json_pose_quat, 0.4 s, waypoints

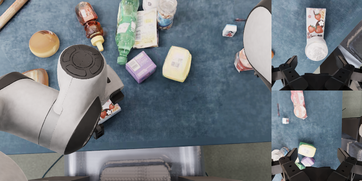R 337 -255 326, 1 2 -100, -100 2 -1, 85. L 235 131 116, -12 17 -98, -80 -59 0, 85. Camera 115 -7 855, 26 0 -97, 0 -100 0
{"right": {"position": [0.337, -0.255, 0.326], "rotation": [0.012, -0.702, 0.712, 0.003], "gripper": 0.085}, "left": {"position": [0.235, 0.131, 0.116], "rotation": [0.047, -0.888, 0.448, 0.092], "gripper": 0.085}}

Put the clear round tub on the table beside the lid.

{"left": {"position": [0.235, 0.132, 0.062], "rotation": [0.045, -0.888, 0.448, 0.092]}}
